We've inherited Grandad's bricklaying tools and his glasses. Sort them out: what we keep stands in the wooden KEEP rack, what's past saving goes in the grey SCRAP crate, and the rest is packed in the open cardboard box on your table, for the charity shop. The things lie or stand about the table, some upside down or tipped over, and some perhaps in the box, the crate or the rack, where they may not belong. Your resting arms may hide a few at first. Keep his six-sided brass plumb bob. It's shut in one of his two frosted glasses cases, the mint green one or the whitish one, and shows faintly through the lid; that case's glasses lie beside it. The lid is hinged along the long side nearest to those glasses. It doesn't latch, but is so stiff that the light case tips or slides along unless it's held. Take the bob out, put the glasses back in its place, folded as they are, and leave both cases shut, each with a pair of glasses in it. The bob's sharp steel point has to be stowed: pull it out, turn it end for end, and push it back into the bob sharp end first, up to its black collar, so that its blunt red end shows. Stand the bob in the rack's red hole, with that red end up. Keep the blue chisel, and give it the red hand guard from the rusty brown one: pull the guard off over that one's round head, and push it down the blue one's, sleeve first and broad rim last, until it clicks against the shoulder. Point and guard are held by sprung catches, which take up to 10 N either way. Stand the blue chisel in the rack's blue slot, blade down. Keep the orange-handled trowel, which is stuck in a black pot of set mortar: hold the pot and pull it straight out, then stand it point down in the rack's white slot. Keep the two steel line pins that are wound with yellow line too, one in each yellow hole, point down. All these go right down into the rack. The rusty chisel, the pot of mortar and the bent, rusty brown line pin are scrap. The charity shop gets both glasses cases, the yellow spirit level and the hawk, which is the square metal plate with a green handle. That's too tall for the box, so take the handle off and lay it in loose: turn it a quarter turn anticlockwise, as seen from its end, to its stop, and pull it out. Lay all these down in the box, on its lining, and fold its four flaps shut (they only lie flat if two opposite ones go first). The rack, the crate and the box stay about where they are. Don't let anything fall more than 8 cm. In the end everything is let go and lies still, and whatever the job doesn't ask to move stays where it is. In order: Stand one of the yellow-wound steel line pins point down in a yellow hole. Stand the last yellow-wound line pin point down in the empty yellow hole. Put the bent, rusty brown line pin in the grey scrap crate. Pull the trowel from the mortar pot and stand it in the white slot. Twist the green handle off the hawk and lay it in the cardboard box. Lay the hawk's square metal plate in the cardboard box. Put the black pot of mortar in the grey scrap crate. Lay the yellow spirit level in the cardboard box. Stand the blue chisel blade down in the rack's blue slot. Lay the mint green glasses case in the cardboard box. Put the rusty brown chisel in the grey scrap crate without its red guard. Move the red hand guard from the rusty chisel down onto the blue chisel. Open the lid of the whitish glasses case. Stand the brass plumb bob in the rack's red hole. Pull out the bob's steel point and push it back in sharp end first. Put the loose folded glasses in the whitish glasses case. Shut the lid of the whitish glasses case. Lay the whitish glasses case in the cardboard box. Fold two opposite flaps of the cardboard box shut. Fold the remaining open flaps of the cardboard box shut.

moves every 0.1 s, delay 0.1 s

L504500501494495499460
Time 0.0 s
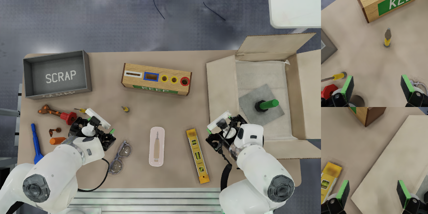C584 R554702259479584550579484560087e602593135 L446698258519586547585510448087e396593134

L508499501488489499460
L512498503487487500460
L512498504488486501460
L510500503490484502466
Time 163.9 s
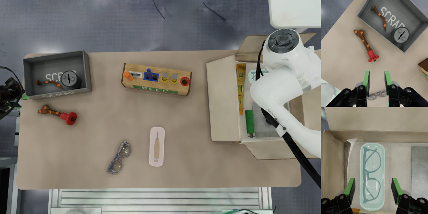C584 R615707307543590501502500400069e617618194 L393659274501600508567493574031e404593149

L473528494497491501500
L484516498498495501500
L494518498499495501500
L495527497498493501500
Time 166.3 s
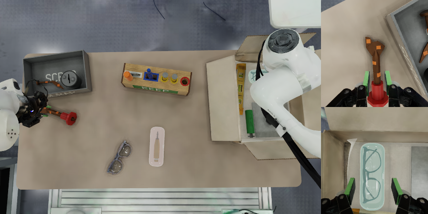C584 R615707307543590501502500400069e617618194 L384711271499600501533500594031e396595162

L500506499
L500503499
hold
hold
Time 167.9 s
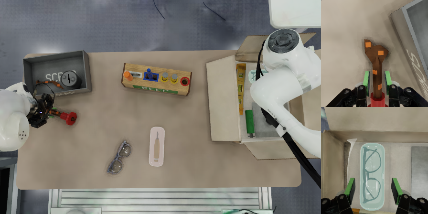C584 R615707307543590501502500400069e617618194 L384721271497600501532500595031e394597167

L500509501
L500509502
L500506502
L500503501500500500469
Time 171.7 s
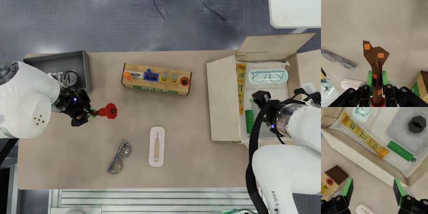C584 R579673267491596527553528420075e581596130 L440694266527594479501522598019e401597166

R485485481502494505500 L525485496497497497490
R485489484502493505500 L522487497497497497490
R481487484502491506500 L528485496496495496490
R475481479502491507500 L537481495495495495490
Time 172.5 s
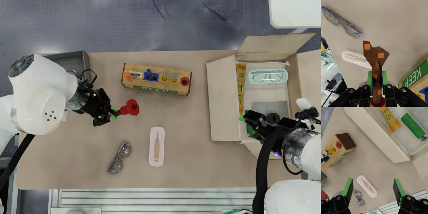C584 R564661254472591529562541433075e580599115 L461686264539588473492532594019e402598169

R479488492501494505500 L525486497497497496490
R478493498501493505500 L522487497497497496490
R471493504502491506500 L528485497496495496490
R463491506502490507500 L537480495496495495490
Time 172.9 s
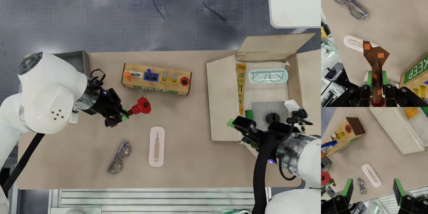C584 R552656252460587528566549443075e583599114 L474680263546584471487539591019e402598171

R476494505502494505500 L525485496498497497490
R477497509502494505500 L508493499
R471497513502492506500e513492521 L500497500
R463497517502490507500e516491529 L501496499
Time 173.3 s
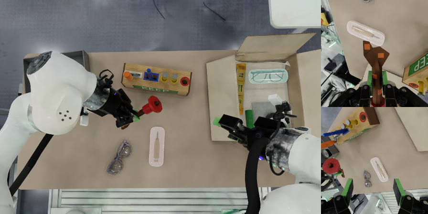C584 R541654254450583526568555451075e586597119 L480678262549582471485541590019e403599172

R477498513502493505500 L502495499
R479497511502494505500 L502495499
R472496511502492506500 L500497499
R463497517502490507500 L500498498
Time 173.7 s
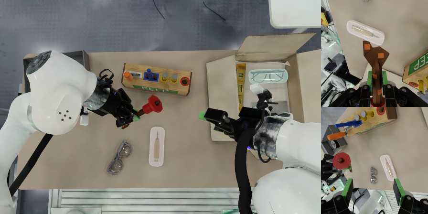C584 R532653259443579523568561459075e589595126 L480677262549582471486540590019e403599172

R478500515501494505500
R478498512502494505500
R471497511503491506500
R465499515502491507500
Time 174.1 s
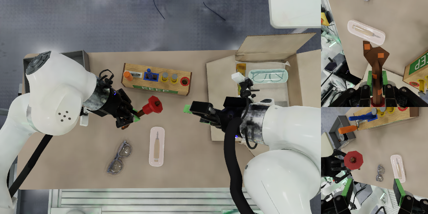C584 R519653264433572517567568470075e592594138 L480677262549582471486540590019e403598171

R478501514501494505500
R482502508501496503500
R482503504501497502500
R481506506501497503500
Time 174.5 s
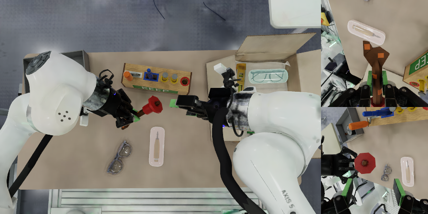C584 R512654268429569514565572475075e593594146 L480677262549582471486540590019e403598171

R487505506501497503500
R489502504501497502500
R490501503
R490501503
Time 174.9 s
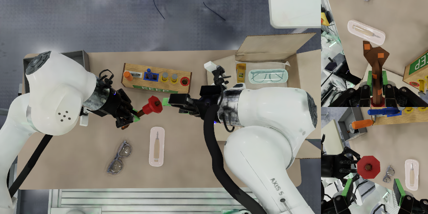C584 R507656269427567512564574478075e593595151 L480677262549582471486540590019e403598171

R492503503500499501500
R492502503500498501500
R492502503
R494501502
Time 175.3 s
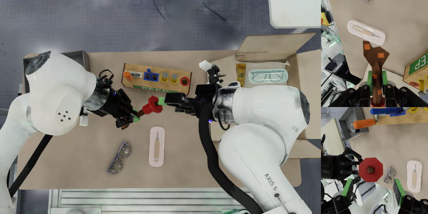C584 R504657271426566511563575479075e593595153 L480677262549582471486540590019e403598171

R496500501
hold
hold
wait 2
R492506501501499501500
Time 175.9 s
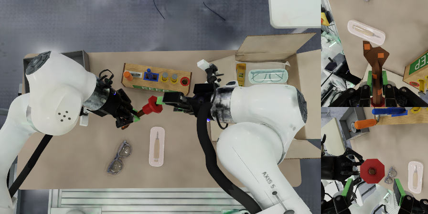C584 R503657271426566511563575479075e593596154 L480677262549582471486540590019e403598171

R487511502502499502500
R487511503
R490508502
R492504501
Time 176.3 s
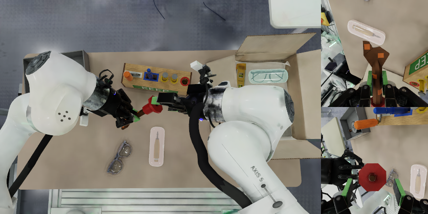C584 R499661271425565512562576481075e593596157 L480677262549582471486540590019e403598171

R492505501
R496503501
R497503501
R495503501
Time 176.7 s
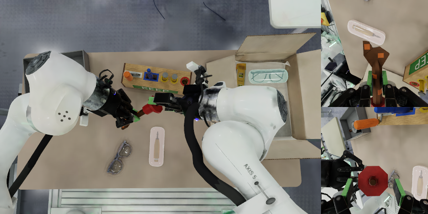C584 R497662271424564512562576481075e593597159 L480677262549582471486540590019e403598171

R494505502
R494505502
R496503501
R498501500500499501460
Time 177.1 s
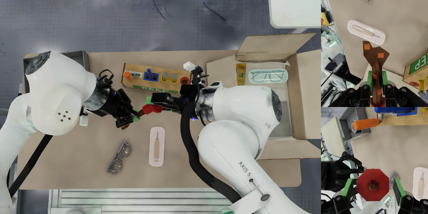C584 R494664272424564511562576481075e593597160 L480677262549582471486540590019e403598171

R499500500500499501460
R500499500500500501460
R500499500500500500460
R500499500500500500460
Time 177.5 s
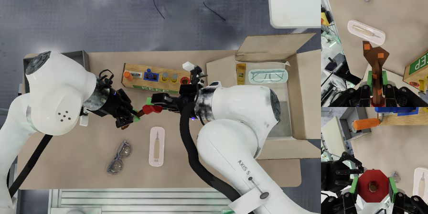C584 R494664272424564511562577481056e593597161 L480677262549582471486540590019e403598171

R500499500500500500460
R500500500500500500460
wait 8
R502498500 L498502499
R504497501 L496503499
R508494503 L492506497
